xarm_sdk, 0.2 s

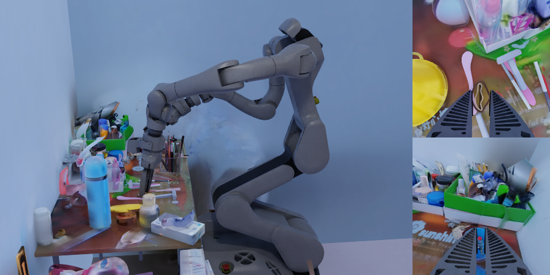R 612 -272 110, 84 1 -54, 14 -97 19, 16. L 619 213 25, 19 1 -98, -35 -93 -8, 37. Camera 556 1842 838, -10 -93 -34, -99 11 0
right.set_servo_cartesian([611.5, -271.7, 109.6, 161.1, -54.9, 23.8])
right.set_gripper_position(111)
left.set_servo_cartesian([618.5, 212.8, 24.9, -175.5, -10.2, -21.3])
left.set_gripper_position(262)

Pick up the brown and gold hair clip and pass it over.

right.set_servo_cartesian([611.5, -271.6, 109.6, 161.1, -55.0, 23.7])
right.set_gripper_position(109)
left.set_servo_cartesian([618.3, 215.0, 18.7, -175.3, -10.2, -21.4])
left.set_gripper_position(270)
